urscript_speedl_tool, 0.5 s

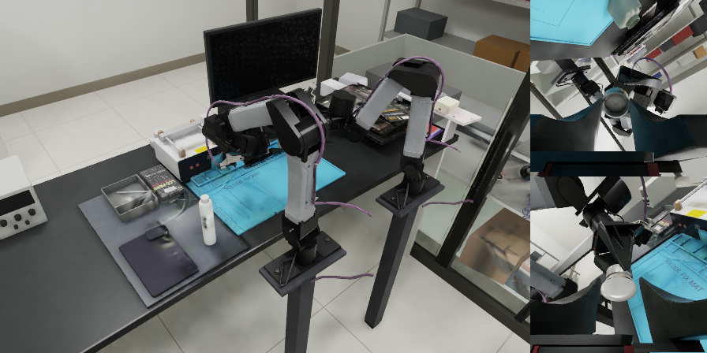R 67 656 999, -92 -8 -38, -36 55 76, 61. L 40 661 987, 60 52 61, -27 -60 76, 42. Camera 846, 0 62 78, 100 0 0

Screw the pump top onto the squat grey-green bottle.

speedl(in_tool([0.000, -0.001, 0.000, 0.00, 0.00, 0.00]), a=5) # right
rq_move(80) # right
speedl(in_tool([0.000, 0.000, 0.000, 0.00, 0.00, 0.00]), a=5) # left
rq_move(255) # left
